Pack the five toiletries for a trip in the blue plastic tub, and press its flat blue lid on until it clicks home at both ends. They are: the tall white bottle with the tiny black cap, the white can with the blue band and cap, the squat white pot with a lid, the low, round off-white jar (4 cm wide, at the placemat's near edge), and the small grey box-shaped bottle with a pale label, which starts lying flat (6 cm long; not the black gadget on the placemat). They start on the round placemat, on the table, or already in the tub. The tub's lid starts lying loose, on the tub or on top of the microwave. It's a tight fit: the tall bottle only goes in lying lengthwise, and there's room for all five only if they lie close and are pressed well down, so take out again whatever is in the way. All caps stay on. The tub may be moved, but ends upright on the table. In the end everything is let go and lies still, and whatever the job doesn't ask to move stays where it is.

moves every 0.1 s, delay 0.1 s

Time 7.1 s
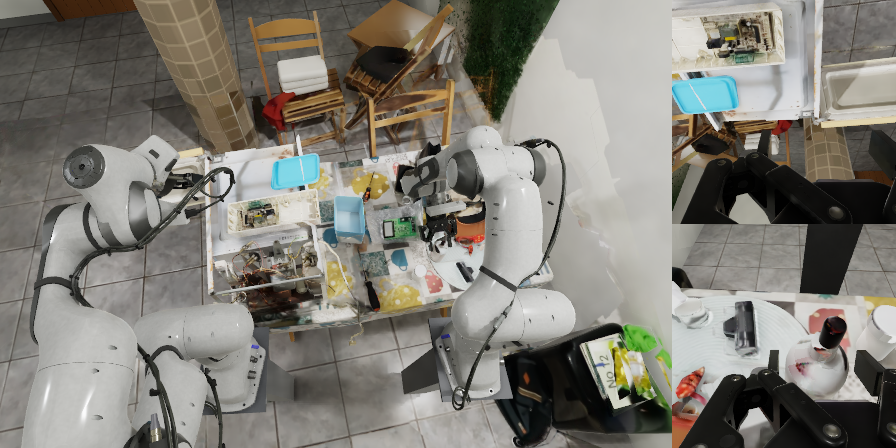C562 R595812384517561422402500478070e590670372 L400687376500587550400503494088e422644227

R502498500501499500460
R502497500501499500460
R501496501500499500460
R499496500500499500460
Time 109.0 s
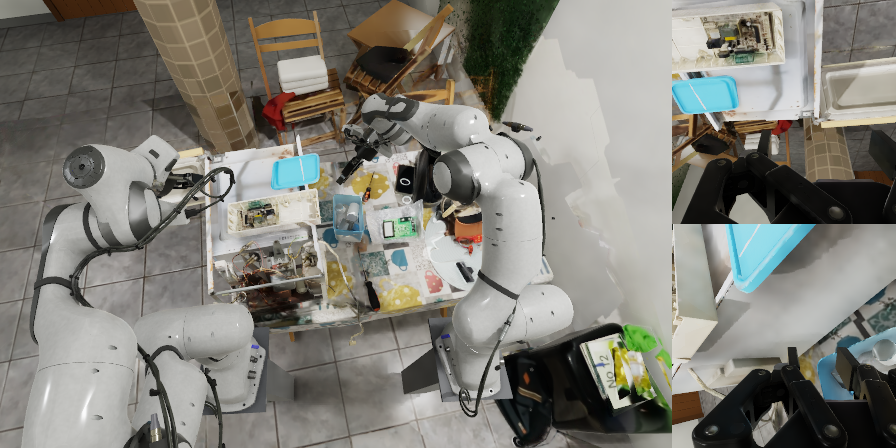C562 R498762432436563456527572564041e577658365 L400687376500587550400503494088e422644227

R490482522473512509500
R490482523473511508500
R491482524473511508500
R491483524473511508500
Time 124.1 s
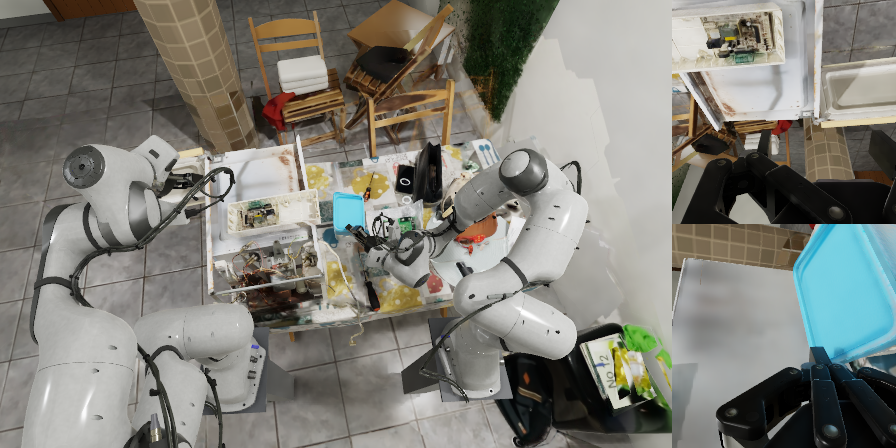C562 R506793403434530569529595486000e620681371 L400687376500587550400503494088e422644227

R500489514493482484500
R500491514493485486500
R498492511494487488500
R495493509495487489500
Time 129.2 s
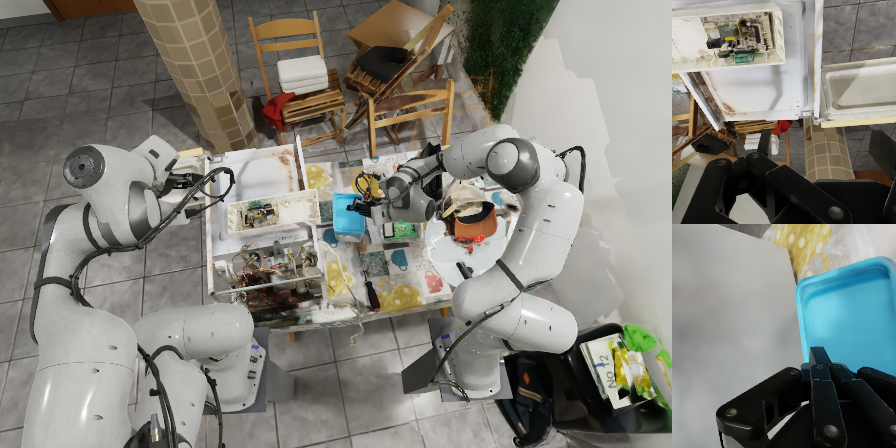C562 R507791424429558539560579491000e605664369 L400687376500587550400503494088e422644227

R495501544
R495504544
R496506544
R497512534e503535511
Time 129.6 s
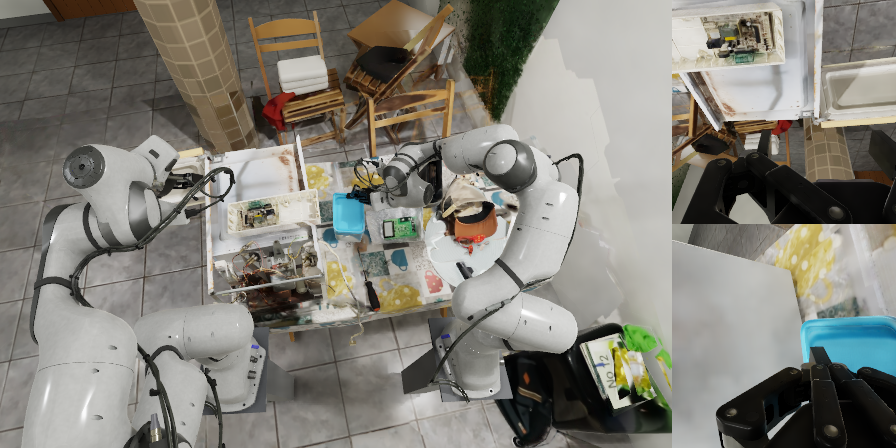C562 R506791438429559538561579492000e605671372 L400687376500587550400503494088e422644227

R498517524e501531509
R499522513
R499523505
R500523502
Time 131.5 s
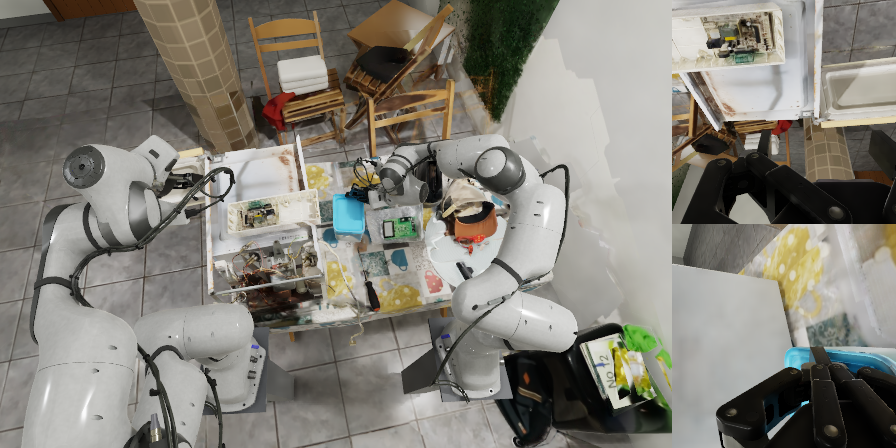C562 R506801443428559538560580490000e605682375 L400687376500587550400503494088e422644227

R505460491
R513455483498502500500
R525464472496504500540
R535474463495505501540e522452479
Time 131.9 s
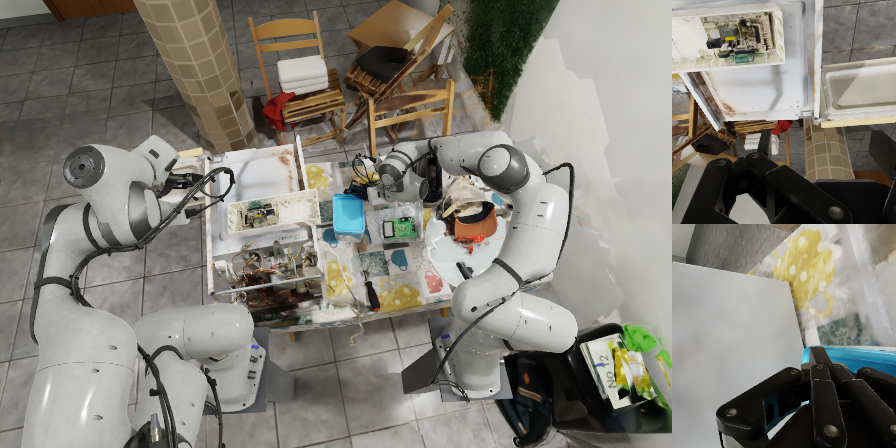C562 R505794442428558538559580490001e606678374 L400687376500587550400503494088e422644227

R540483459495505501540
R540488458495506502540
R541490458495506502540
R540490459495507502540
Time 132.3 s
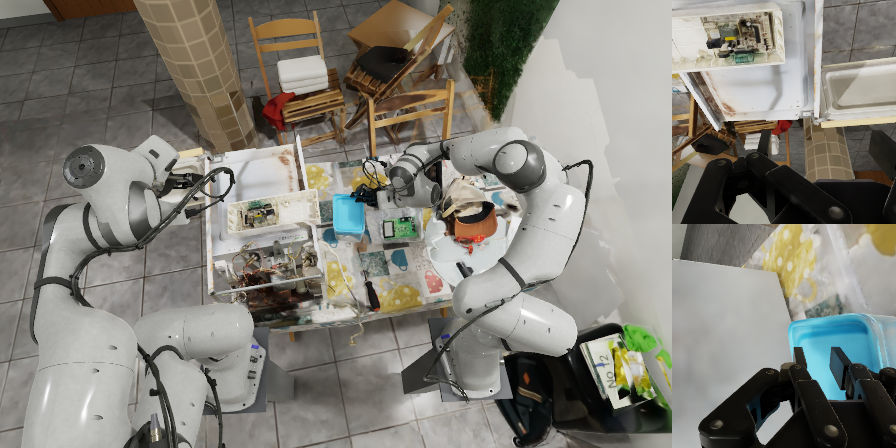C562 R516793432429561537558579481040e612669369 L400687376500587550400503494088e422644227

R537489462496506502540
R532488466497506502540
R527488471498505501531
R519487479500504501522
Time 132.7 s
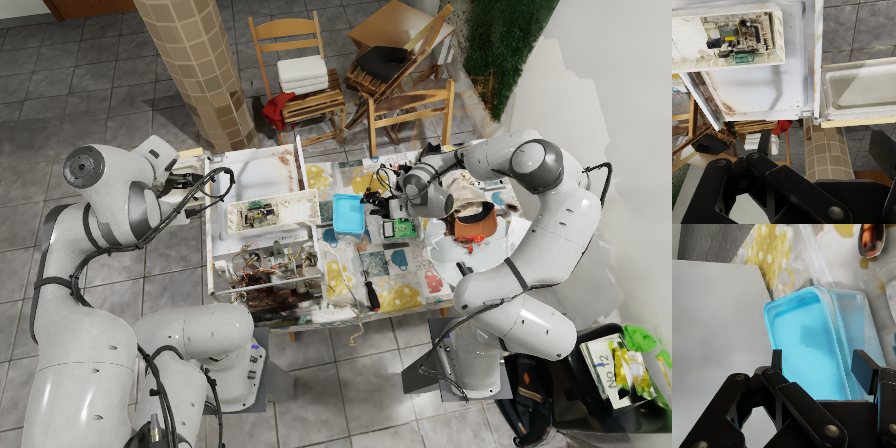C562 R525794422430562536556579474077e619665366 L400687376500587550400503494088e422644227

R516487483500504501512
R514487485501503500500
R514488486501503500500
R513488488501503500500
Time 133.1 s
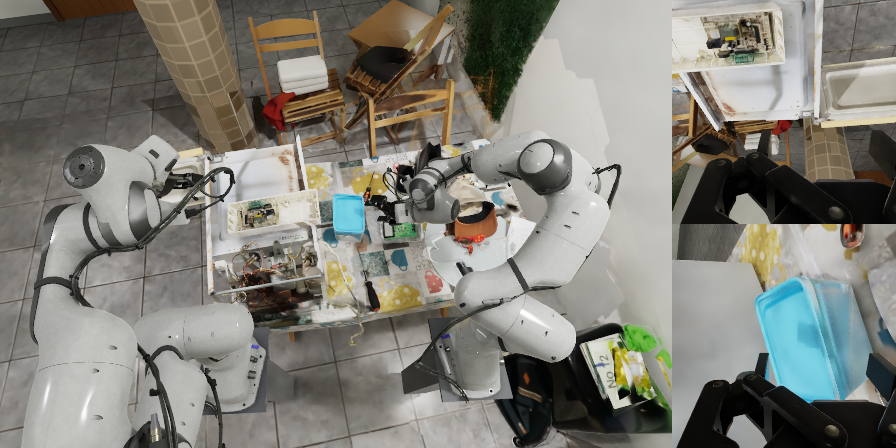C562 R528794418430562536555579472089e621663364 L400687376500587550400503494088e422644227

R513488489501503500500
R513489490501503500500
R513489490501503500500
R512489491501503501500
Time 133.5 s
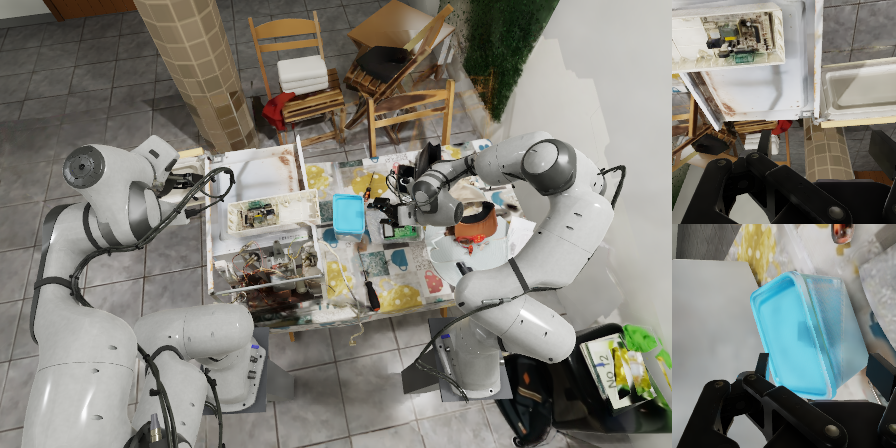C562 R530794416431562536555578471089e623662362 L400687376500587550400503494088e422644227

R510488493501503501500
R507488495501503500500e499483490
R505488496e497483491
R504487497
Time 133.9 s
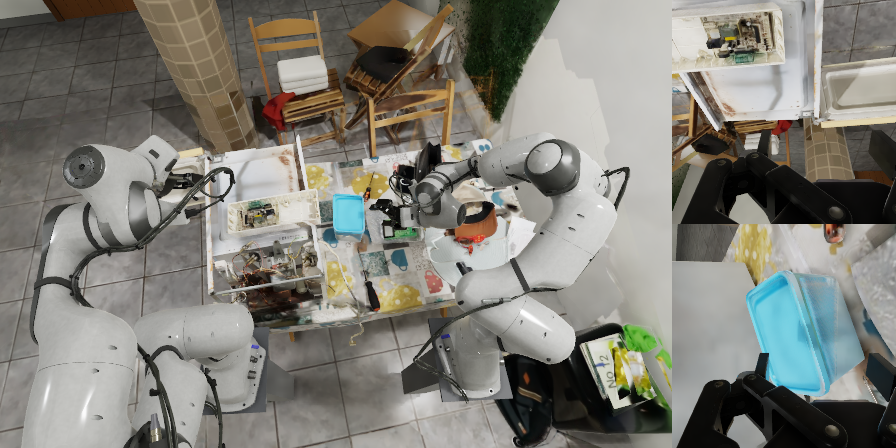C562 R532794415431562537554578469089e624661362 L400687376500587550400503494088e422644227

R504488497
R504488498
R504490498
R503492498
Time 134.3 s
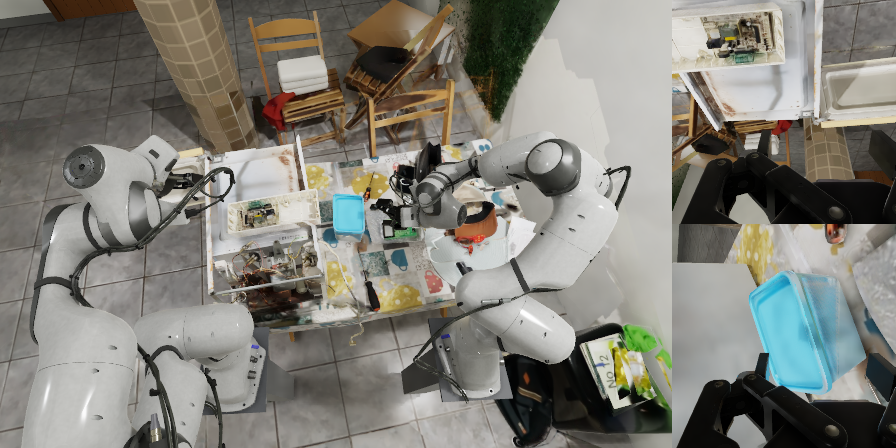C562 R532792414431562538554578469089e623659361 L400687376500587550400503494088e422644227

R502495499
hold
hold
R499502501
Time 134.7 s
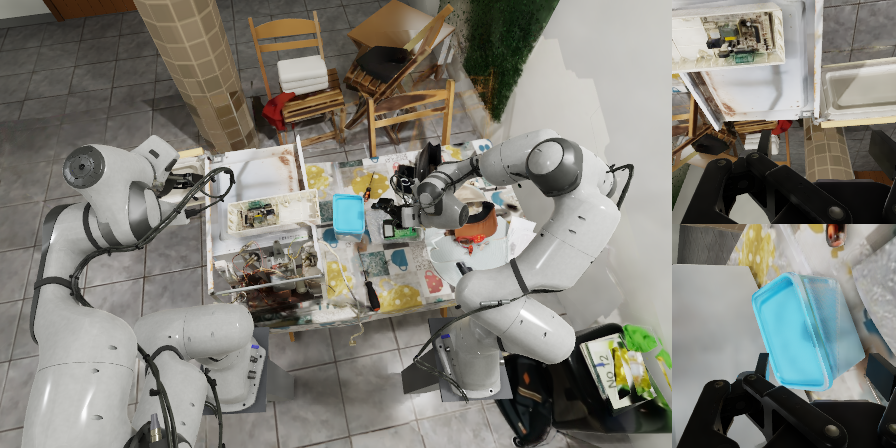C562 R533790414432562539554578470089e622656359 L400687376500587550400503494088e422644227

R498502501
R498502501
R498502500
R498502500
R498502500
R498502500
R498502501
R498501501
R499500502
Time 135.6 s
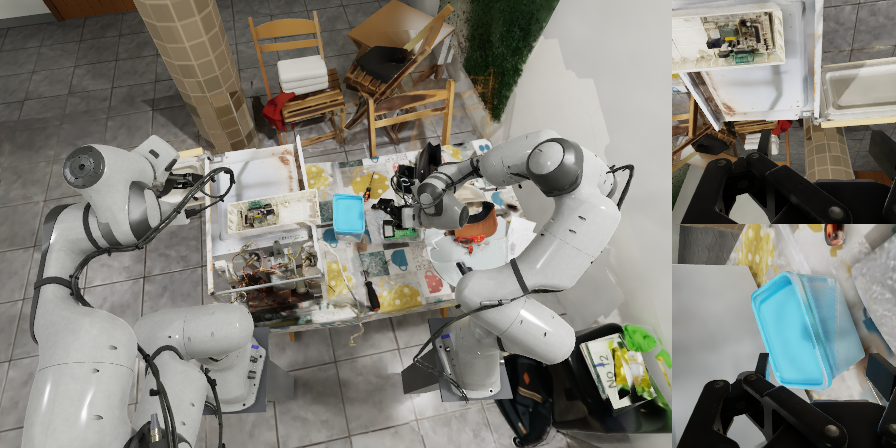C562 R533791413432562539554578469089e623657359 L400687376500587550400503494088e422644227

R499500503
R500500502
hold
hold
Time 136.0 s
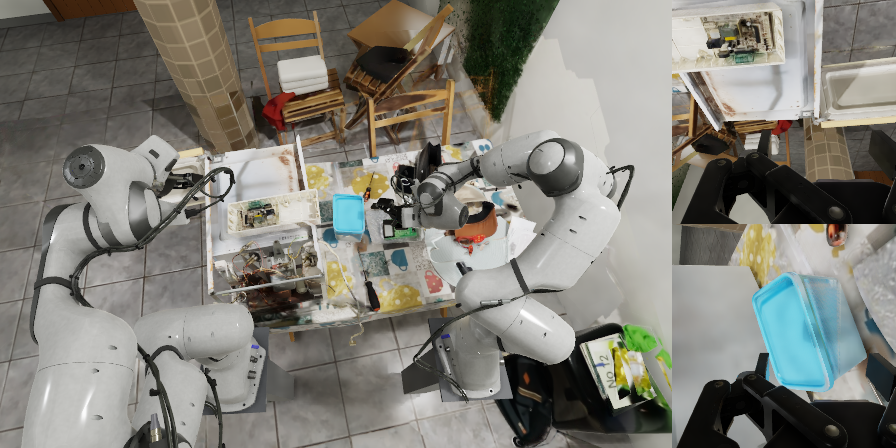C562 R533791414432562539553579469089e623657360 L400687376500587550400503494088e422644227

hold
hold
hold
hold
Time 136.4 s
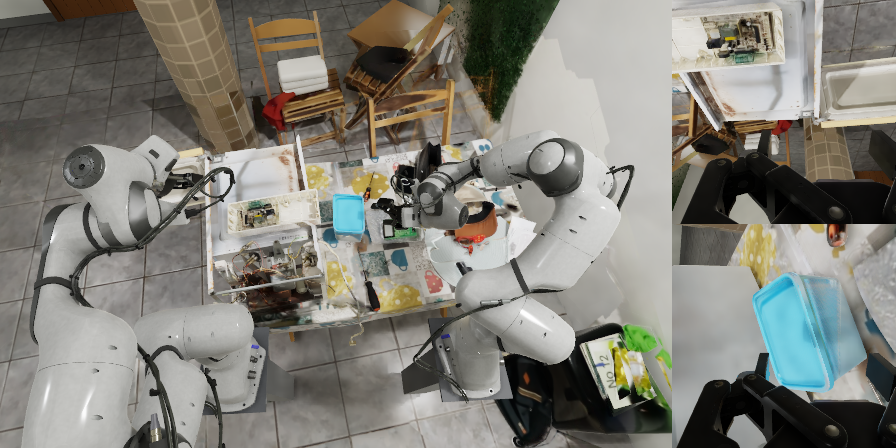C562 R533791414432562539553579469089e623657360 L400687376500587550400503494088e422644227

hold
hold
hold
hold
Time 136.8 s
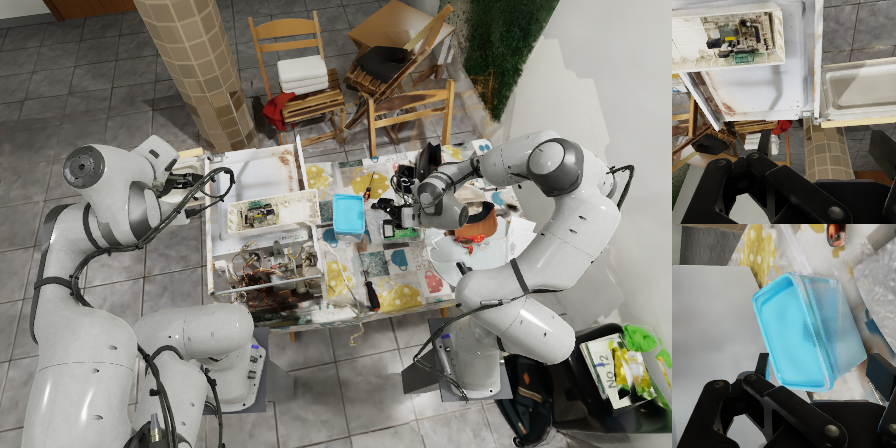C562 R533791414432562539553579469089e623657360 L400687376500587550400503494088e422644227

hold
hold
hold
hold
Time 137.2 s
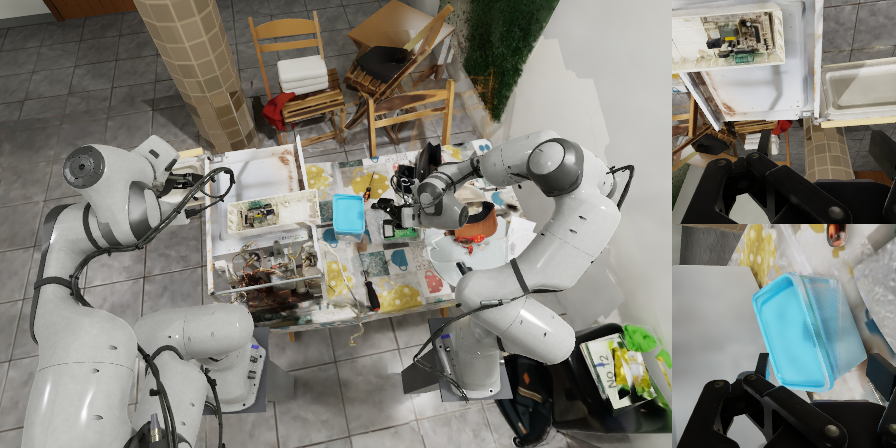C562 R533791414432562539553579469089e623657360 L400687376500587550400503494088e422644227

done
